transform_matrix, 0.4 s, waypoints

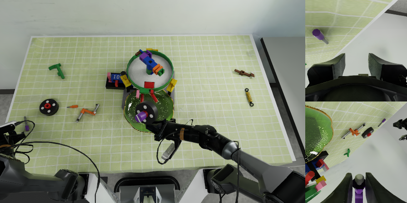R 200 -18 178, 34 84 -42, -62 54 58, 15. L 215 607 78, 66 53 -53, -47 84 26, 40. Camera -3 1 868, 41 -4 -91, -4 -100 3
right matrix: -0.710 -0.617 0.339 0.200 -0.065 0.536 0.841 -0.018 -0.701 0.576 -0.421 0.178; gripper: 0.015
left matrix: -0.586 -0.471 0.660 0.215 -0.074 0.842 0.535 0.607 -0.807 0.264 -0.528 0.078; gripper: 0.040

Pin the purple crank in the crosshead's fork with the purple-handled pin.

right matrix: -0.710 -0.618 0.339 0.200 -0.065 0.536 0.842 -0.018 -0.701 0.575 -0.421 0.178; gripper: 0.000
left matrix: -0.495 -0.420 0.760 0.223 -0.138 0.902 0.409 0.567 -0.858 0.097 -0.505 0.060
